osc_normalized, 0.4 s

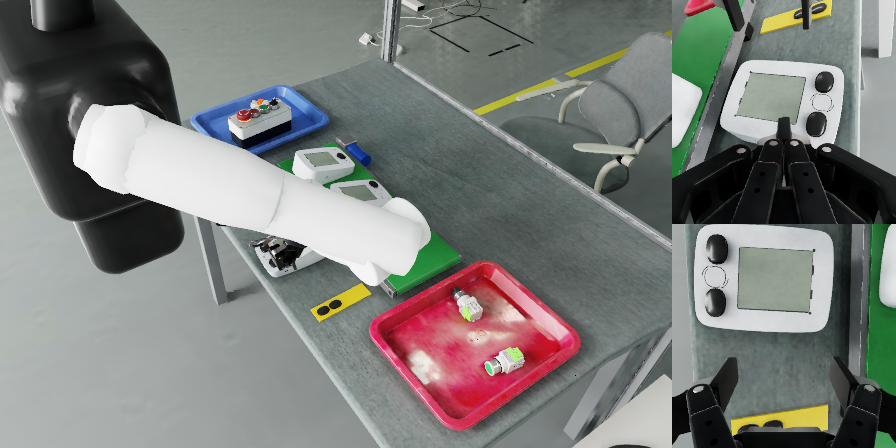R 282 -99 66, 23 26 -94, 97 2 25, 77. L 241 25 62, 43 -70 -57, -88 -20 -43, 0. Camera -60 -775 870, 37 62 -69, 86 -52 0

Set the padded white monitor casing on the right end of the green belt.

[-0.027, 0.030, -0.014, 0.011, -0.010, -0.062, -0.76, 0.022, 0.085, -0.004, 0.042, -0.033, 0.073, 1.00]
